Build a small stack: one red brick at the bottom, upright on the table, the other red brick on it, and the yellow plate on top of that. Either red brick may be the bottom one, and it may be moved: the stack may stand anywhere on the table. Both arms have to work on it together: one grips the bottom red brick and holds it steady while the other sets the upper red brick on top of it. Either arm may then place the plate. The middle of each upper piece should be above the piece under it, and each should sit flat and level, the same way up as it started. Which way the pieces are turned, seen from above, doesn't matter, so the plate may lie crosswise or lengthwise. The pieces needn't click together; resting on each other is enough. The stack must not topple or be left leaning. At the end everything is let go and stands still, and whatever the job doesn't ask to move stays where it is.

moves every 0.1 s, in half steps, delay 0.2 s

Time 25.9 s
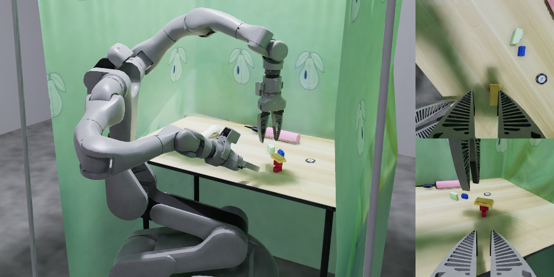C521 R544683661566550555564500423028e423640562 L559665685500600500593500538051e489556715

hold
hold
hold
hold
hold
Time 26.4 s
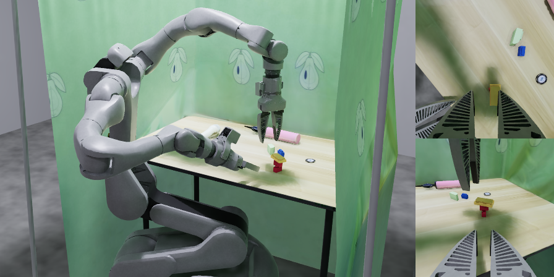C521 R544683661566550555564500423028e423640562 L560665685500600500593500538051e489556715

done
